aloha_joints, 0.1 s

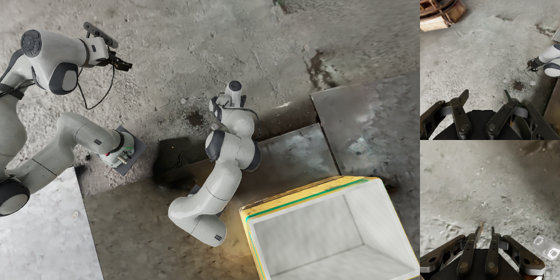R joints 6 58 16 -93 -22 146 105, 614 -66 23, -3 0 -100, -95 -32 3, 31. L joints 6 -65 5 -161 3 125 7, 349 368 532, 49 3 -87, 1 -100 -3, 88. Camera 199 -219 1274, 13 9 -99, 60 -80 0
[0.100, -1.130, 0.087, -2.813, 0.050, 2.183, 0.128, 1.00, 0.108, 1.012, 0.281, -1.615, -0.387, 2.544, 1.832, 0.35]

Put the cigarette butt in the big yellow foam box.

[0.100, -1.130, 0.087, -2.813, 0.050, 2.183, 0.128, 1.00, 0.116, 1.055, 0.270, -1.576, -0.405, 2.574, 1.815, 0.35]
